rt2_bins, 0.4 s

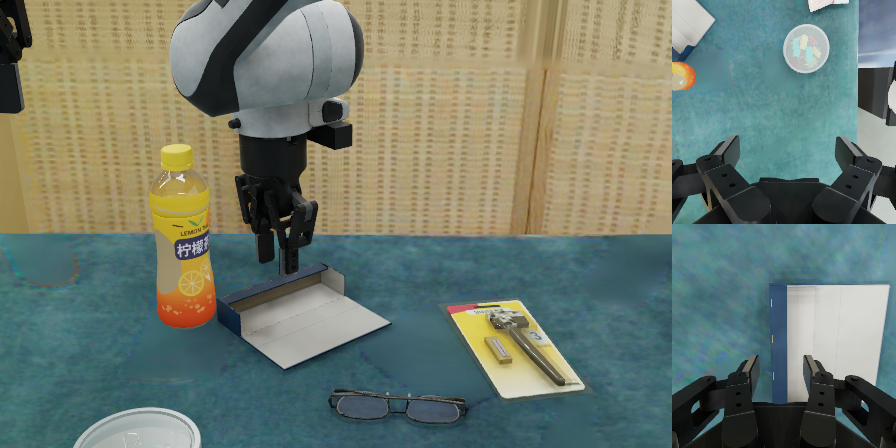R 647 99 67, 0 0 -100, -71 -70 0, 40. L 335 252 311, 1 0 -100, -100 2 -1, 85. Camera -167 -60 459, 91 10 -39, 11 -99 0

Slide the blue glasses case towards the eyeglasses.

0 127 131 116 128 128 128 135 128 128 128 128 128 128 0
